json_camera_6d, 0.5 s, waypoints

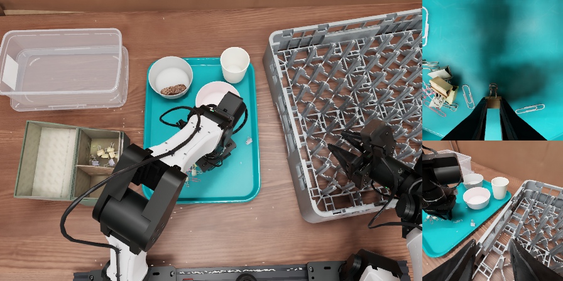R 266 3 733, -62 -52 59, 74 -64 21, 39. L 3 47 916, 1 31 95, 77 -61 19, 16. Camera 906, -1 -30 -95
{"right": {"position": [0.266, 0.003, 0.733], "rotation": [-0.268, -0.567, -0.779, 0.739, -0.640, 0.212], "gripper": 0.039}, "left": {"position": [0.003, 0.047, 0.916], "rotation": [-0.638, -0.729, 0.246, 0.770, -0.608, 0.193], "gripper": 0.016}}

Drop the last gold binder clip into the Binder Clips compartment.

{"right": {"position": [0.266, 0.003, 0.733], "rotation": [-0.268, -0.567, -0.779, 0.739, -0.640, 0.212], "gripper": 0.040}, "left": {"position": [-0.008, 0.030, 0.875], "rotation": [-0.629, -0.736, 0.251, 0.778, -0.599, 0.192], "gripper": 0.012}}
